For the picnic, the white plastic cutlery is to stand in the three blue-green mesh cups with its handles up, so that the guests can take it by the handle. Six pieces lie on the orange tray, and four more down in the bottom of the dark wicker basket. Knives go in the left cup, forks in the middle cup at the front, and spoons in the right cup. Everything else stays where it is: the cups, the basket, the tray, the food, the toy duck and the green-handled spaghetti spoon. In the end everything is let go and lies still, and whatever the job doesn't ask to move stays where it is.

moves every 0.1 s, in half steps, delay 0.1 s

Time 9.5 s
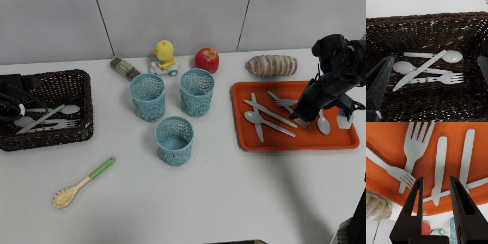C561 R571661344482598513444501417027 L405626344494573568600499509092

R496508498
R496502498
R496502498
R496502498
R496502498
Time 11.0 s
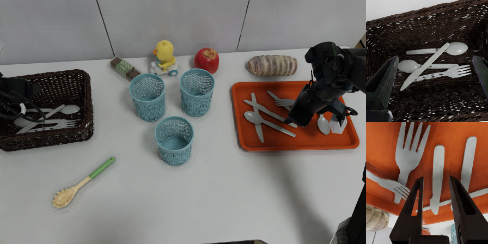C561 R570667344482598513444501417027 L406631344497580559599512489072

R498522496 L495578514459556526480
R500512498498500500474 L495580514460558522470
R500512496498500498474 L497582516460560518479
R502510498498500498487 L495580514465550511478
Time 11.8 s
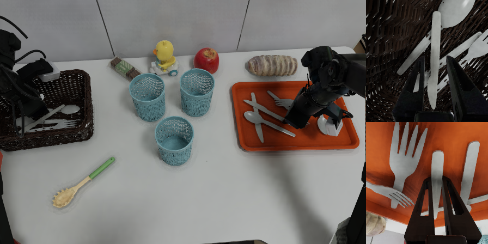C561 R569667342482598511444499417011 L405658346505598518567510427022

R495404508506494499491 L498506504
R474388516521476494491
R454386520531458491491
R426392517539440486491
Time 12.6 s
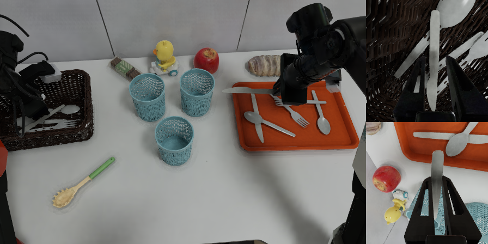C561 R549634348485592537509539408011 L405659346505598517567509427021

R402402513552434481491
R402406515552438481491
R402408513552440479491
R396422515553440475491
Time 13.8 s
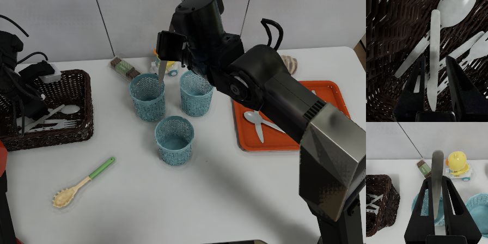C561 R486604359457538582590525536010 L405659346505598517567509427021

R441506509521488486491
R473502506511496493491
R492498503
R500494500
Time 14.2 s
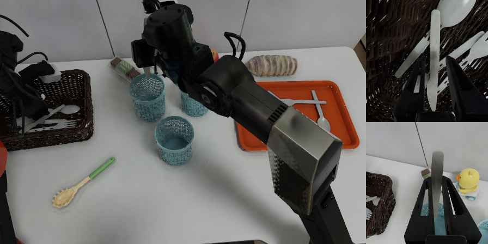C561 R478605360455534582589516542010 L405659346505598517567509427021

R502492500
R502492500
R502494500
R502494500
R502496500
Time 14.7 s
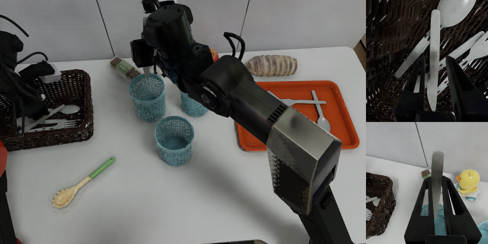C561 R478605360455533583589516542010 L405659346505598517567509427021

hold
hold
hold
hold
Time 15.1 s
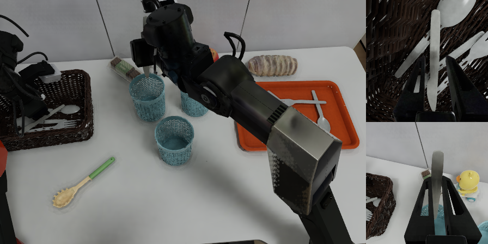C561 R478604360455533583589516542010 L405659346505598517567509427021

R500514500498500498491 L498508500
R498530502496500496491 L496518500
R494568501493498491491 L496530498496498500500
R490592501489498489491 L496534496494498499500
R488610497485498487491 L498528498
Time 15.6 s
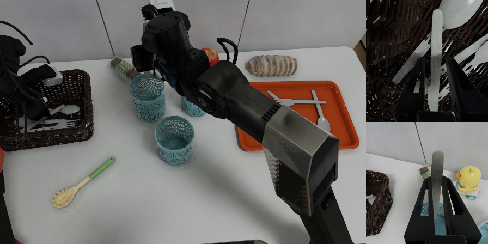C561 R478614361456538582590513542010 L404664347505599516567508427021

R484610497487498487491 L498518498
R484602499489498487491 L498510498498500500479
R486590499489498489491 L498504498498500500479
R492560499493498493517 L500504498498500500490
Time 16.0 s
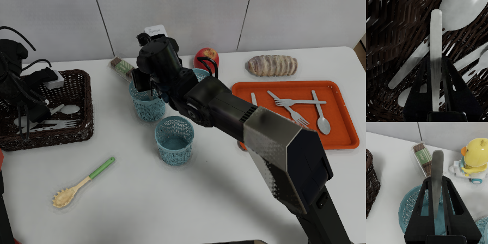C561 R475631361458546578590510542010 L404665346505599515568508427011

R494538499494498495517 L500504500498500500490
R496518498498500498513 L500504500498500500490
R496510498 L500504500
R496506498 L500504500
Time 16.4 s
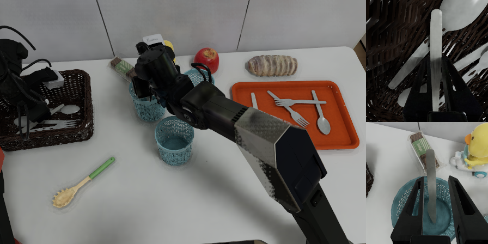C561 R475635361459548578590509542026 L404665347505599515568507427011

R496506498 L500504500
R498506498
R498506498
R498504498
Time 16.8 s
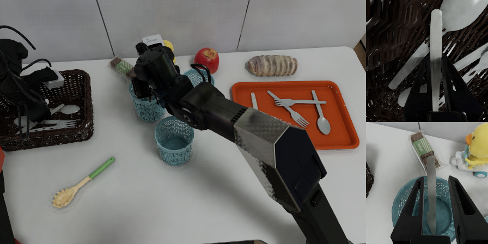C561 R475636361459548578590509542026 L404665347505599515568507427011

hold
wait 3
R503488494 L504488500504498500490
R507476489 L506472501506498501490
R524460476494502503500 L530436503518496504490
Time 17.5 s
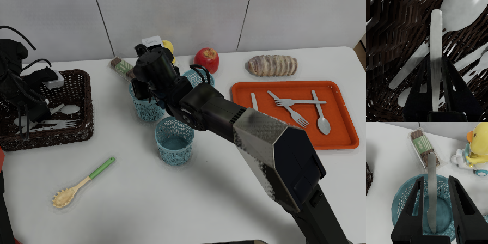C561 R475637360460550577590508542026 L404665346505599515568507427011

R539440467489506509500 L551400511529494509490
R572454464476518518500 L583372518543494508490
R597478467464528525500 L598366521552492505490
R625506473453542528500 L605370516552492499490
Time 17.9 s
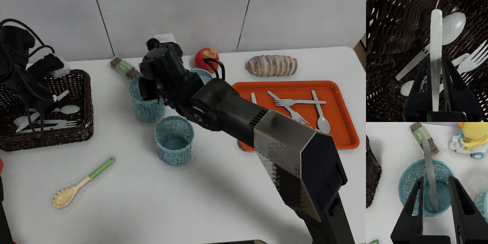C561 R485632352462559571592524530026 L417648350499593537573526436011

R635516478449550529500 L607372514553492493490
R637522476447556529500 L605372514554490485490
R637524476449562527500 L605372512554490481490
R633524478453566526500 L605372512553490475490
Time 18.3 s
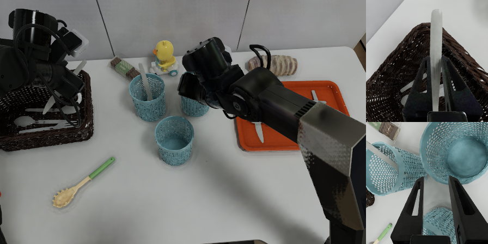C561 R509639347473578557587545480026 L437626355501575566581539455011

R628524480453568526500 L610374510551492469490
R618524481458566524500 L614392510552492461490
R614524482460566522500 L618404511555492453490
R608526480462568521500 L618436507549496448490
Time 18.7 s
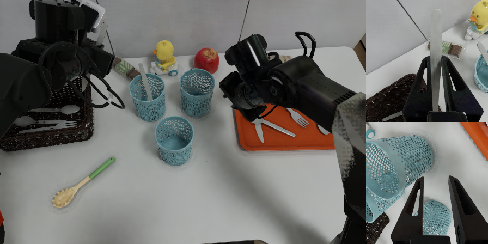C561 R531646342481590540557543430026 L458607359510546588593528475011

R608524482464572519500 L616456507545498444490
R606526482464574519500 L584474502532498457490
R604526481464576521500 L558482497521500472490
R604530481462578521500 L526486496509500487490
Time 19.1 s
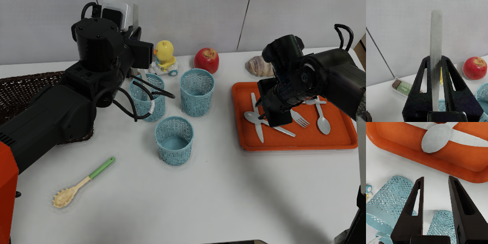C561 R550651338484596525508526404026 L476602362518520596598504481011

R604532481462580519500 L509484495505500494490
R588540486468566515500 L499480492
R569546488477552512500 L499480492
R541542490485532507500 L499480492
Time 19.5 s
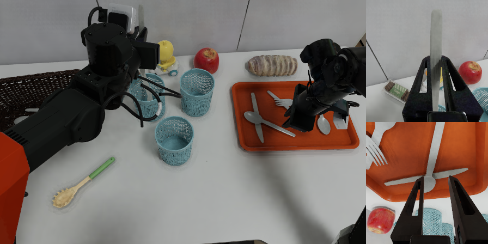C561 R566658335482598511462504407026 L477602362518520596598503481011

R523534494492514503500 L499480492
R508518497 L501486494
R504508498 L500488496
L500492498
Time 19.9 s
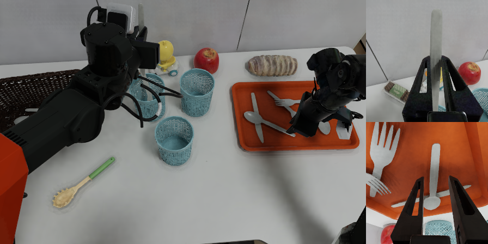C561 R569662334481598509457500410026 L477601361518519597598502481011

L498494500
L498496500
L500498500
hold
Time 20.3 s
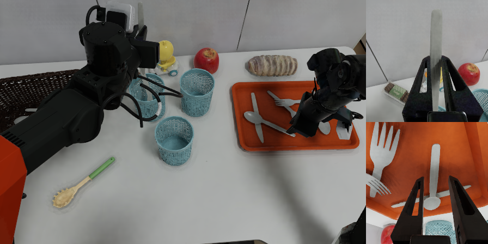C561 R569662334481598509457500410026 L477600361518518597598502481011

hold
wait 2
R502508500 L500520500
R502518500500504500500 L498538498
R504530498 L499580494
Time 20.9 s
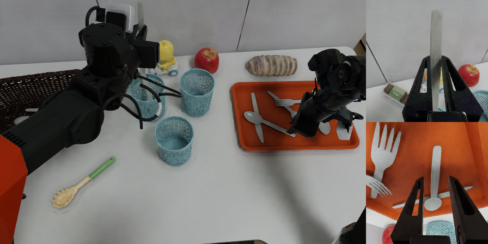C561 R569663335481598510456500410026 L477603361519517597598502481011

R504538496500504500500 L499610492498502502490
R502532496 L499630490
R501520494 L499632490
R500510498498500500475 L501622490496502504490
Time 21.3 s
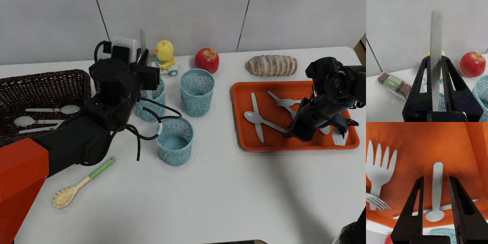C561 R569668335481598511454501411026 L476622360519515597598501481011

R500510498498500500475 L501608492496502504490
R502510500498500498487 L501570494498502502516
R502510500498500498493 L500544496498502502516
R500496502500496496493 L502522498498502502513
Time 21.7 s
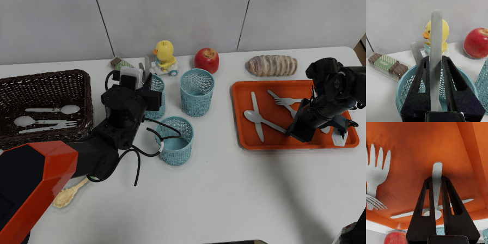C561 R569668334480597511454500411009 L476637359520517597598502480024

R498482504503492494493 L502510498
R481450512511472489493 L499492492
R462420523524454484493 L499478484
R437402534538434479493 L484462474494500495500
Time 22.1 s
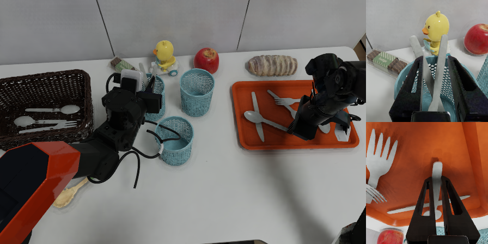C561 R568662336485598513468508405009 L476636358520518596598502480026

R422396537545422474493 L469454467489498491500
R414396538547420472493 L432474474474486480500
R410396538547422470493 L401498483461474470500
R412398536545428470493 L378520495451462463500
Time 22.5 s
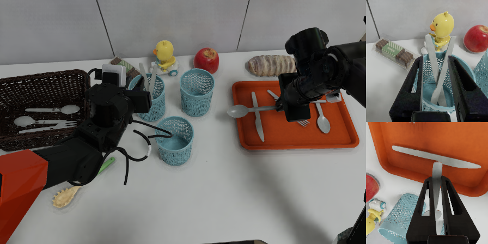C561 R554643344492593535526536410009 L465632353515533593598484490026

R413398534545430470493 L372530498450456459500
R413400534545436468493 L369534500452448457500
R413404534545440466493 L369534500452442457500
R410412536543442464493 L377534501456440458500
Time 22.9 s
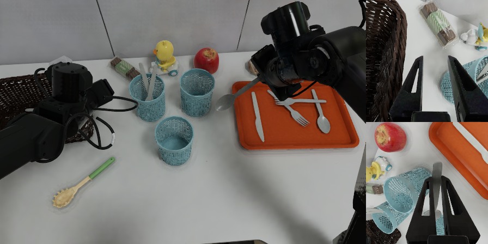C561 R539623351491580559570547446009 L440639351500562579584458534026

R410416536544446462493 L381536503457438460500
R404434539544450458493 L387540502459436462500
R398454541544450454493 L387536502461434462500
R396476541542456454493 L389538502463434464500
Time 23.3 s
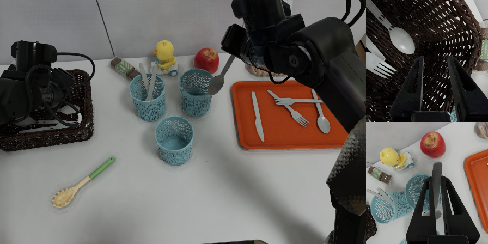C561 R523608360488561578595530490009 L418646351490583555544454577026

R402490537538462453493 L389538504463430466500
R426498523527474466493 L411544504466442473500
R446506515516486477493 L429552506472454479500
R473504506509494489493 L460546502481474488500
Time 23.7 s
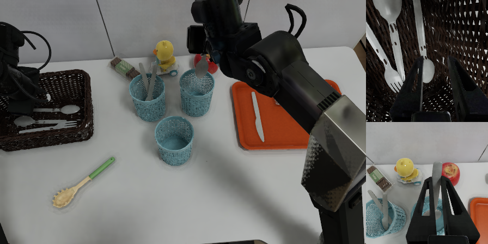C561 R510607366487547587599505512009 L400653350490595529499470595026

R484502501504496496493 L482536504486490495500
R494500495 L496520500492498497500
R497494494 L500506504
R497492494
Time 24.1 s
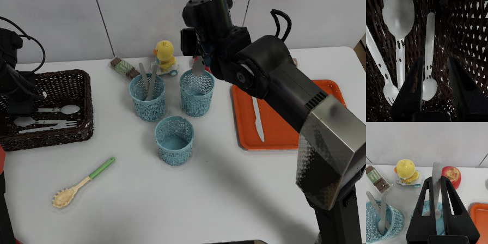C561 R508607367486546588599504513009 L398658351491597523494476597026

R496492496
R498494496
R498496498
hold
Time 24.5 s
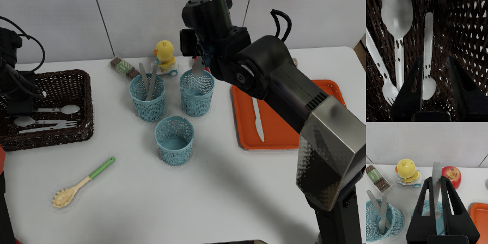C561 R508607366486546588599504514009 L398658351491597524494476597026

hold
hold
hold
R500516500 L500510500
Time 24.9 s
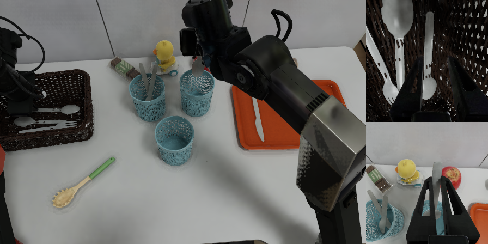C561 R508607366486545588599504514000 L398658351491597524494476597026

R500530498498500500500 L500520500500502500500
R501568492494500495500 L500532500500504500494
R501588490494498495500 L498536500500506500494
R500500500500500500500 L500500500500500500500
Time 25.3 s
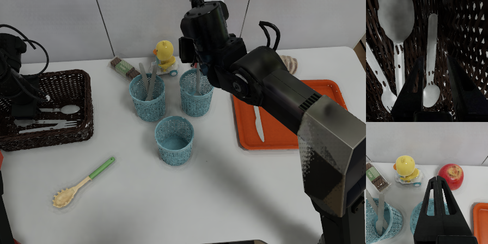C561 R507617366486546588599503514000 L399664351492597523496476597021

R500500500500500500500 L500500500500500500500
R493486507507500507500 L499498506
R504526496 L500506500
R502514500
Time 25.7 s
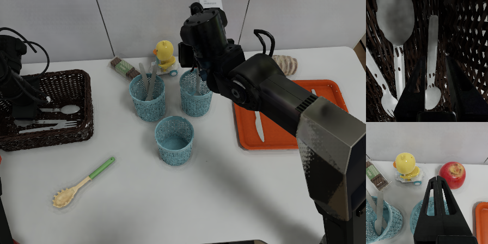C561 R507616366486546588599503514000 L398663351492597523496476597021

R500504500
hold
R502522502494502501526
R502542504490504503526
R505572509482508502519
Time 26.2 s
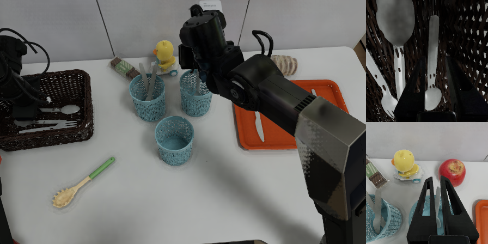C561 R507618366486547587599505513023 L398664351492597524496476597021

R507592511474510502500
R507582511478508500500
R505558512486506499500
R505530509492504501500
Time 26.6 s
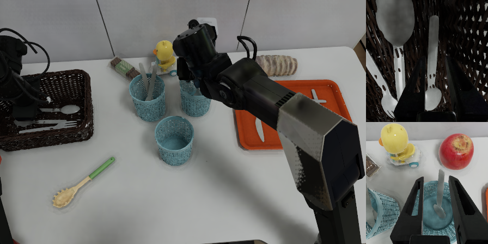C561 R507633366490559580599506508026 L398664351492597524496476597021

R503510506
R506502505
R506500505
R506502505
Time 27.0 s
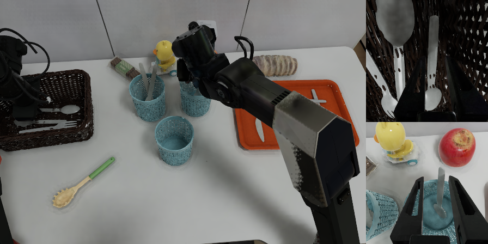C561 R507634367490560579599507507026 L398664351492597524496476597021

R504500504
R504502502
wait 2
R502504502499484506500
R504508502499470512500
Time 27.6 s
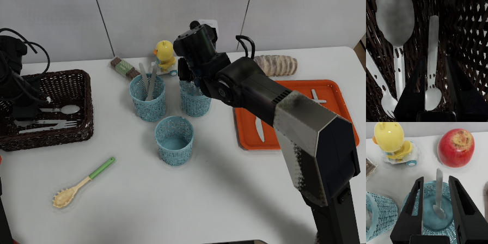C561 R505635367484560578599510512026 L398664351492597524496476597021

R522510504506452519500
R526504506516434526500
R531512509516452518500
R525522516513474509500
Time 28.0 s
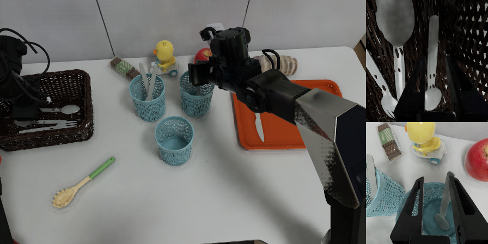C561 R508637369448550569585520549026 L398664351492597524496476597021

R505520512506486505500
R497524508
R496518504500498498474
R496508500500498498474
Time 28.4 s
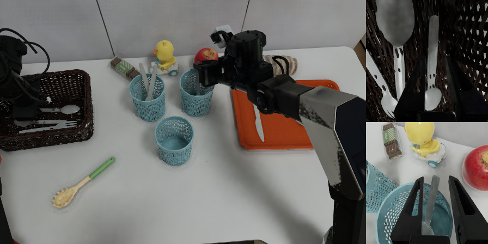C561 R507640371442546567581521555014 L398664351492597524496476597021

R498504498500500498487
R498502498500500500495
R498502498500500500495
R498504498500500498495
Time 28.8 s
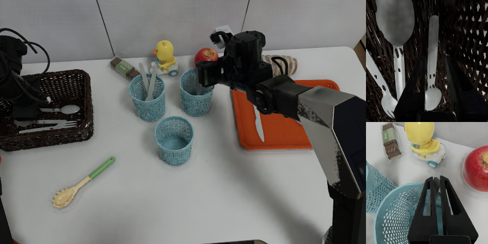C561 R507640371442546567581521556007 L398664351492597524496476597021

R498504498
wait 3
R500486498
R498468498
R494452497
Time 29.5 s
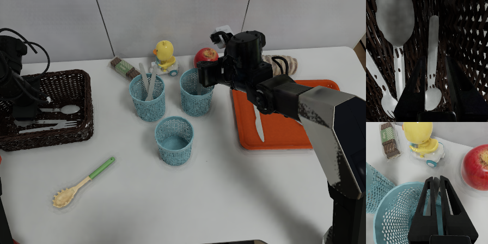C561 R508640370444549566582521554007 L398664351492597524496476597021

R492438499504498502495
R494450499506498505495
R494468499506498505495
R496484500
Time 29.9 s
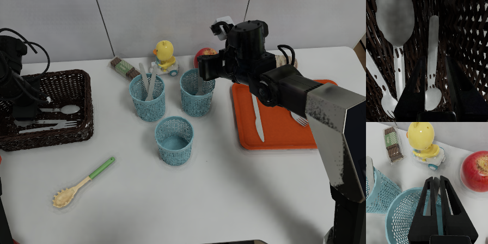C561 R508634371443548567582520554007 L398664351492597524496476597021

R496488500
R496488500
R496490500
R496490500
R498492500
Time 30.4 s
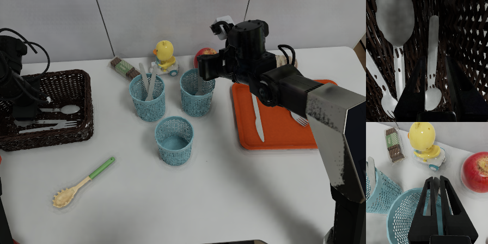C561 R508633370443548567581521555007 L398664351492597524496476597021

R498494500
hold
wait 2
R500508500 L498502496499500506506
R500516500 L499504492499500512506
